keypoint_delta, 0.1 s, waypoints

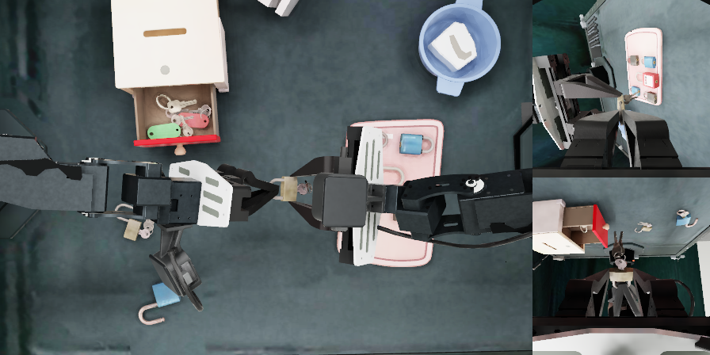R 36 675 -29, -80 60 5, -6 0 -100, 29. L 1 665 -30, 83 55 -5, -54 83 15, 2. Camera 869, 0 100 -2, 100 0 0

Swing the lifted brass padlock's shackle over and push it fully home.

R499498500497498470500498528 L504501500501497499497504501
